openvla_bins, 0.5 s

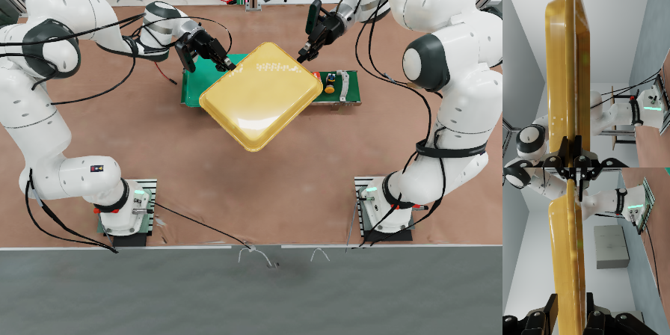R 167 -368 850, -70 69 -19, 3 30 95, 32. L -62 -326 845, 69 66 -29, 7 33 94, 8. Camera 1068, -1 -27 -96

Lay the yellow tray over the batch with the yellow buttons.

120 136 126 129 128 128 92 128 128 128 128 127 129 0
